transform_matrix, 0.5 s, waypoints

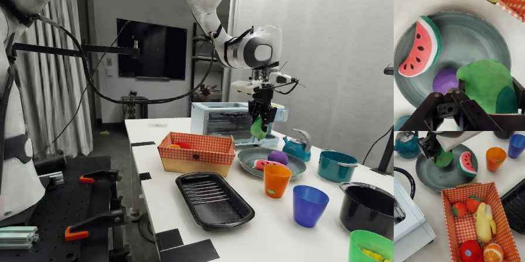R 727 136 157, 8 5 -100, 4 100 5, 56. Camera 212 -474 347, 37 89 -27, 93 -37 5
matrix: -0.996 0.037 0.084 0.727 0.041 0.998 0.051 0.136 -0.082 0.054 -0.995 0.157; gripper: 0.056

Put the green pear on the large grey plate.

matrix: -0.984 0.152 0.093 0.743 0.155 0.988 0.021 0.138 -0.089 0.035 -0.995 0.077; gripper: 0.017
